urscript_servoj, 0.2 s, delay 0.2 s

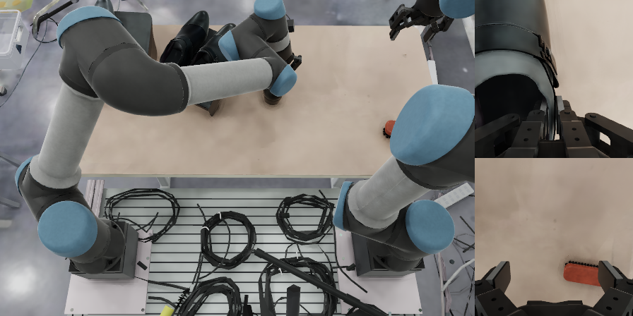R joints -200 -92 102 -99 -87 -19, 491 -435 292, 1 6 -100, -2 -100 -6, 85. L joints -233 -51 82 -132 -99 -48, 526 -127 84, -2 -24 -97, -10 -96 24, 7. Camera -208 29 1064, 41 -1 -91, -1 -100 0
servoj([-3.4933, -1.6005, 1.7730, -1.7253, -1.5154, -0.3329]) # right
rq_move(1) # right
servoj([-4.0641, -0.8817, 1.4311, -2.3031, -1.7331, -0.8339]) # left
rq_move(235) # left

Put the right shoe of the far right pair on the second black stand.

rq_move(0) # right
servoj([-4.0298, -1.0396, 1.3842, -2.0924, -1.7423, -0.7998]) # left
rq_move(254) # left
